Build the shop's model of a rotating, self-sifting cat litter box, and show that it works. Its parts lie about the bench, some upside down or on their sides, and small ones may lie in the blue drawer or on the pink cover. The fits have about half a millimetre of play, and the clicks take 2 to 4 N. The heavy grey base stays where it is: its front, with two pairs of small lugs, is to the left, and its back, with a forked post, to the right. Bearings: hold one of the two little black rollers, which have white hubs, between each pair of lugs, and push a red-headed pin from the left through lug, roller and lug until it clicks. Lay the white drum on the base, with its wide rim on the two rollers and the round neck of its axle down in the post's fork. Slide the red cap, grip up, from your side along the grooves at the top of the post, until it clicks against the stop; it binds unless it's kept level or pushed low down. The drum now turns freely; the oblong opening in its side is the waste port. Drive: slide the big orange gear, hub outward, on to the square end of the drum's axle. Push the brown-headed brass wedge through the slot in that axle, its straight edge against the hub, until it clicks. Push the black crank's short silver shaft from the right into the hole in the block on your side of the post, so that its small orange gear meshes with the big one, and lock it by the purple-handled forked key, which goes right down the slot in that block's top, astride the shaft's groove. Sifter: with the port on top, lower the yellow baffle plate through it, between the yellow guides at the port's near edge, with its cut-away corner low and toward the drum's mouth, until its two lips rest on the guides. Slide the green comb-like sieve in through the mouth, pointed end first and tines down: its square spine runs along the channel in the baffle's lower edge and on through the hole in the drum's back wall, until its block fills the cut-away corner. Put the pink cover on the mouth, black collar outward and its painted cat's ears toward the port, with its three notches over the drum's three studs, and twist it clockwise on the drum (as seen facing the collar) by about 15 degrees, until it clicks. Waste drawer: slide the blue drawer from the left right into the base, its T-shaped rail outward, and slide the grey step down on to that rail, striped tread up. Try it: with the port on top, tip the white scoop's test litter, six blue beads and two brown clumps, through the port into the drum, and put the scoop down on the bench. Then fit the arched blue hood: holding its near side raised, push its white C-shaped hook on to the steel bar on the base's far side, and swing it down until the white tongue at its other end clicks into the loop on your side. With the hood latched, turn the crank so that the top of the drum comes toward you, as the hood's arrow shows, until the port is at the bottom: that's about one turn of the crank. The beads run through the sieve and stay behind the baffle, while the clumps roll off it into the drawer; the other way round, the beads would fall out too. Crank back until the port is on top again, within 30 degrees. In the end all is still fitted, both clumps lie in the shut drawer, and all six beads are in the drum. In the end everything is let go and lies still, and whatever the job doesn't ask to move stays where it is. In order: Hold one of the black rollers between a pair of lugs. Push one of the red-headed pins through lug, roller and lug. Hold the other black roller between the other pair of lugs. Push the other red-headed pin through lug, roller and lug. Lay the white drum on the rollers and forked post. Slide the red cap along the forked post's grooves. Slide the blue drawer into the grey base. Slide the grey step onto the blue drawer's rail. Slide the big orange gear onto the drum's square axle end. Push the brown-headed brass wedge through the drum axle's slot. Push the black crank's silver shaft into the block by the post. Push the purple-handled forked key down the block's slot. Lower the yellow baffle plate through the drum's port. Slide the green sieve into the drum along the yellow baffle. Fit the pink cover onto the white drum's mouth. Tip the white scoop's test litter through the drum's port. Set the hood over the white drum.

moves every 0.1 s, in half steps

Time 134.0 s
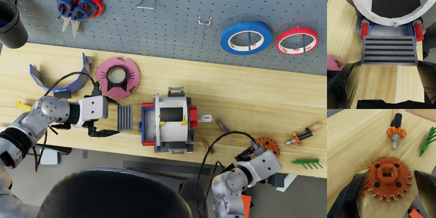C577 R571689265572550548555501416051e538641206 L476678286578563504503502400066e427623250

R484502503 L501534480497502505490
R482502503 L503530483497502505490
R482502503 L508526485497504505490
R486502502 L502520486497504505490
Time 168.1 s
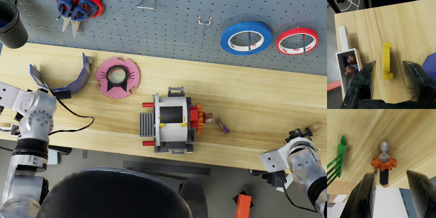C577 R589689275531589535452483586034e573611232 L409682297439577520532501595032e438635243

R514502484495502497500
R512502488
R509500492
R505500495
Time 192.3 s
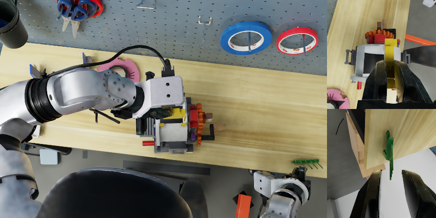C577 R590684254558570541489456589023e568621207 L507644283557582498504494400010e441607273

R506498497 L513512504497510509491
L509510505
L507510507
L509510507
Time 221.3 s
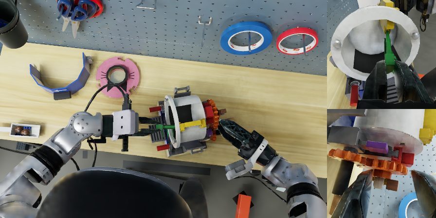C577 R534668282423514562492401512045e563629227 L502666279595532505502509400009e435634243

L509492507
L509490507
L509490507
L509492507
L509492507
L507492507
L505494505
L503494504
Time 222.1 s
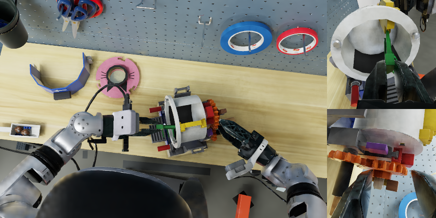C577 R534668282423514562492401512045e563629227 L502666279595532505502510400009e435634243

L500496502
L498498502506500497491
R507500493 L496500501
R514498488 L496500501
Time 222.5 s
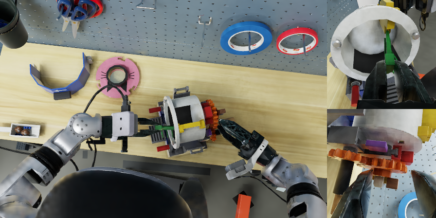C577 R535668282423514562492401512045e564629227 L501667279595532505502511401010e435634242

R521498482 L496498501504498499491
R523500480 L496500501
R521500480 L496500501504498499491
R521500480 L496498501506500499491
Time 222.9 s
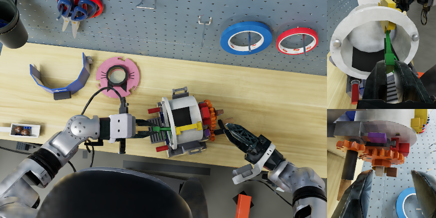C577 R538667280423513562492401511045e565627226 L500668278594532506502512401009e434634241

R523500478 L494498501
R523502478 L494500501
R516502485 L492498501
R509504490 L490496502506498497491
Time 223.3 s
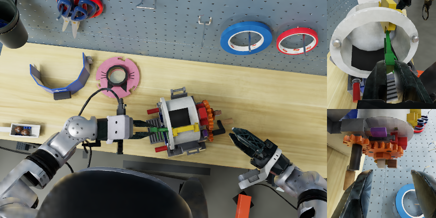C577 R541666277423513562492401511045e566626225 L499668278594532506502514401010e434633241

R505504493 L486496502
R503502495 L482498503
R503502495 L468496505500500502491
R503502495 L456496505497500507491
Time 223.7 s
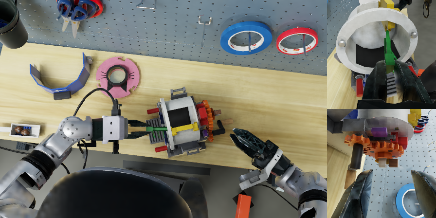C577 R542667277423514562492401512045e566626225 L495668278594533507502516401010e432633240

L450492506493498505491
L457488507492496503491
L462488506492496503491
L475490506
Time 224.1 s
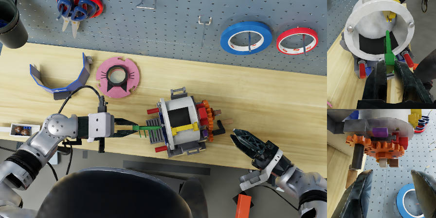C577 R542667277423514562492401512045e566626225 L488667279593537507502512401010e428630240

L481490505
L479492506496498501491
L477494506
L479494506
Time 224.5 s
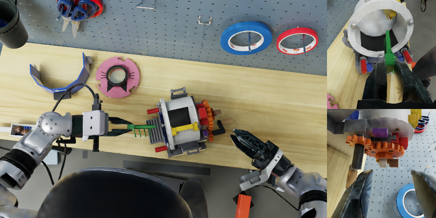C577 R542667277423514562492401512045e566626225 L485666279592538506502510401010e427628240

L479494506496496501491
L477494506
L479494506
L487494504
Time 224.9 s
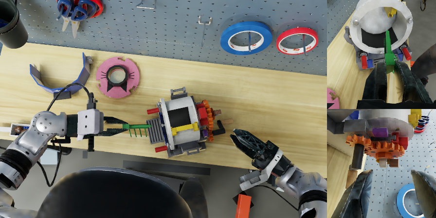C577 R542667277423514562492401512045e566626225 L482666279592539506503509400010e426627240

L491496506
L493498505
L493498505
L493498505
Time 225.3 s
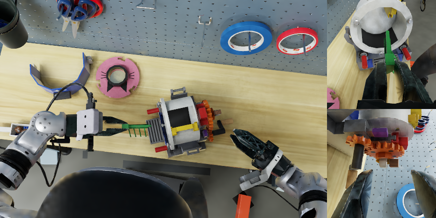C577 R542667277423514562492401512045e566626225 L482666279592538506503509400010e426627240

L495498505
L494498503
hold
hold
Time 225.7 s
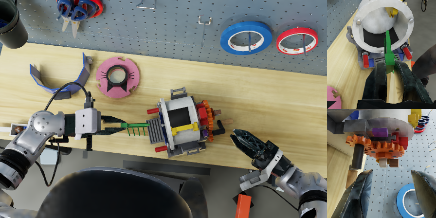C577 R542667277423514562492401512045e566626225 L481665280592538507504509400010e425627240

hold
hold
hold
R494512489497498494460
R489524480494498491460
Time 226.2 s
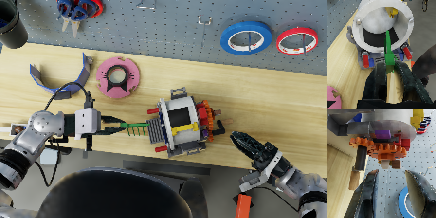C577 R541668275423517561490402514020e566626223 L481665280592538507504509400010e425627239

R480540467491496483470
R475548459488496478490
R472558466485496472500
R472562478487494468500
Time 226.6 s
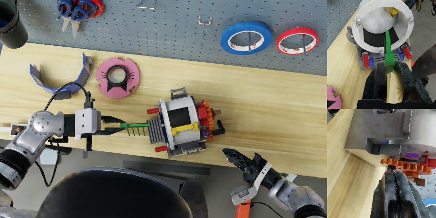C577 R537678268425534556475406523000e566627219 L481665280592538507504509400010e425627239

R473566508487494468500
R474568527483494470500
R479564534483494472500
R488558528484496474500
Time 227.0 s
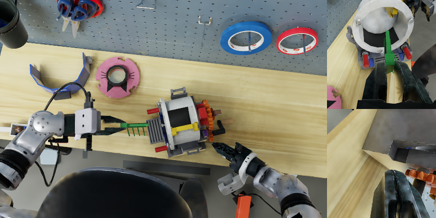C577 R533689273430551551459414529000e563630223 L481665280592538507504509400010e425627239

R492544515487496482500
R496530511490498487500
R490518502495498495500
R483508497
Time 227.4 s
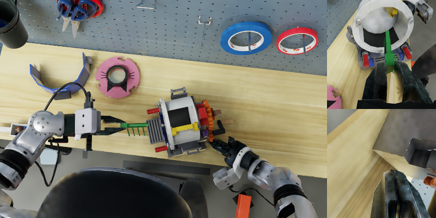C577 R532693275434558547453418534000e561632226 L481665280592538507504509400010e425627239

R481504495
R479500495
R478498500502502500500
R476496502502504502500
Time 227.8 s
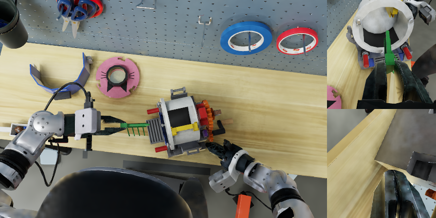C577 R530694273435559547452420535000e560632224 L481665280592538507504509400010e425627239

R476494504502506502500
R472494503503506504500
R467492499503506506500
R463492498501504508500
